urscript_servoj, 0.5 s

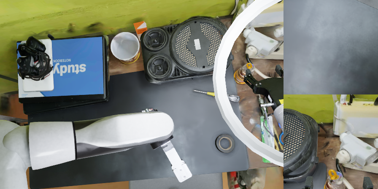R joints -7 20 1 -125 29 62 -11, 462 -239 193, 80 10 -60, 12 -99 -1, 69. L joints -72 21 112 -94 12 21 -63, 312 48 15, 0 0 -100, -52 86 0, 27. Camera 301 0 856, 15 13 -98, 1 -99 -13
servoj([-0.1185, 0.3468, 0.0257, -2.1832, 0.5063, 1.0788, -0.1867]) # right
rq_move(0) # right
servoj([-1.2647, 0.3736, 1.9505, -1.6374, 0.2174, 0.3608, -1.0987]) # left
rq_move(157) # left

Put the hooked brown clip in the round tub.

servoj([-1.2647, 0.3740, 1.9521, -1.6324, 0.2168, 0.3545, -1.0960]) # left
rq_move(201) # left
